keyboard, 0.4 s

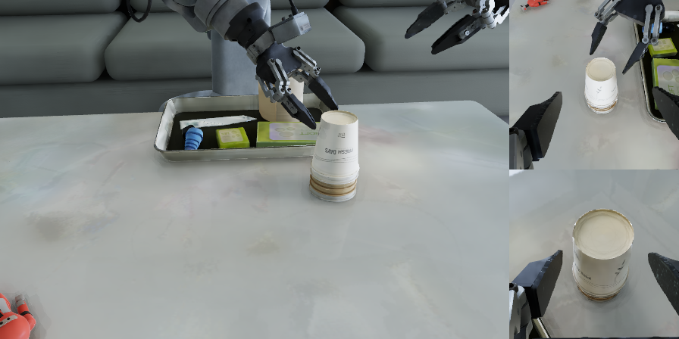R 100 259 591, 64 65 -42, -55 0 -84, 74. L 227 152 593, -76 64 -10, -13 0 99, 74. Camera 383, 0 51 86, 100 1 0

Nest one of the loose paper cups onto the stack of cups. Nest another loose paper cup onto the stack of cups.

R> a24 r70 w15
